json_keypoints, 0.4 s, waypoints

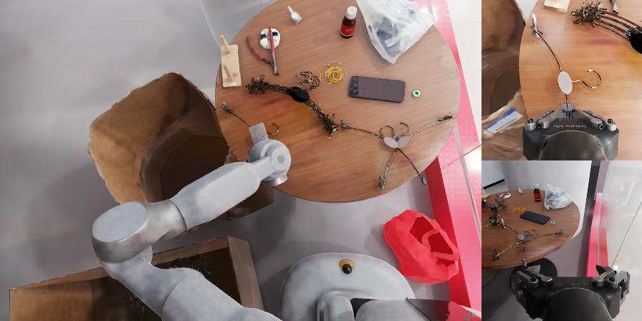R 295 -341 186, 77 23 -60, 29 -96 1, 102. L 481 312 26, 39 15 -91, 34 -94 -1, 2. Camera 161 202 1040, 26 17 -95, 4 -99 -16
{"right": {"points": [203.1, -368.0, 258.0, 277.9, -282.4, 186.0, 312.9, -399.1, 186.6]}, "left": {"points": [434.5, 294.0, 135.1, 485.1, 301.1, 26.0, 477.5, 322.2, 26.2]}}

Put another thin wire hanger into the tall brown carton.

{"left": {"points": [428.0, 290.5, 206.9, 479.4, 297.6, 98.2, 472.7, 316.5, 98.2]}}
